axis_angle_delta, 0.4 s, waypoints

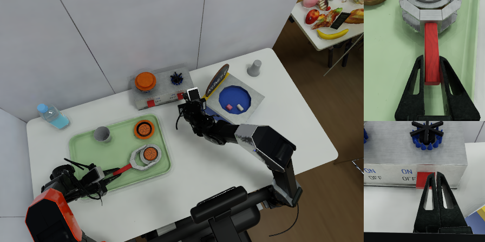R 471 -104 109, 93 -3 -37, -4 -100 -3, 0. L 292 254 42, 17 -86 -47, -98 -19 -1, 16. Camera 91 58 903, 34 -13 -93, -35 -94 0

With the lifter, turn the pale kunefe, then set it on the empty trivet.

right position: 1.6 1.3 -1.0; rotation: -0.18 0.56 -0.81 6.0
left position: -0.8 3.5 0.5; rotation: -0.03 0.72 0.70 0.5; gripper: 0.0
